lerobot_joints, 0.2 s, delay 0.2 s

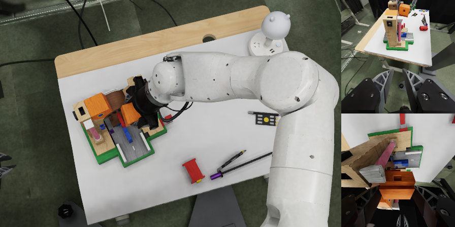R joints 8 -65 -48 -82 -115 -3 -27, 443 -15 211, 6 52 -85, -99 -6 -11, 55. L joints 61 -19 -44 -78 -26 -1 -65, 389 327 222, 15 -61 -78, -97 -24 0, 21. Camera 83 -37 1230, 31 -8 -95, -26 -96 0
{"right_j1.pos": 8.1, "right_j2.pos": -64.7, "right_j3.pos": -48.5, "right_j4.pos": -82.3, "right_j5.pos": -115.4, "right_j6.pos": -3.2, "right_j7.pos": -27.0, "right_grip.pos": 70, "left_j1.pos": 60.9, "left_j2.pos": -19.1, "left_j3.pos": -44.1, "left_j4.pos": -77.6, "left_j5.pos": -26.5, "left_j6.pos": -0.8, "left_j7.pos": -65.1, "left_grip.pos": 27}

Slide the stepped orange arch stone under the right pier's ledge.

{"right_j1.pos": 7.9, "right_j2.pos": -65.3, "right_j3.pos": -48.4, "right_j4.pos": -81.4, "right_j5.pos": -115.5, "right_j6.pos": -3.2, "right_j7.pos": -27.3, "right_grip.pos": 18, "left_j1.pos": 60.9, "left_j2.pos": -19.1, "left_j3.pos": -44.1, "left_j4.pos": -77.6, "left_j5.pos": -26.5, "left_j6.pos": -0.8, "left_j7.pos": -65.1, "left_grip.pos": 28}
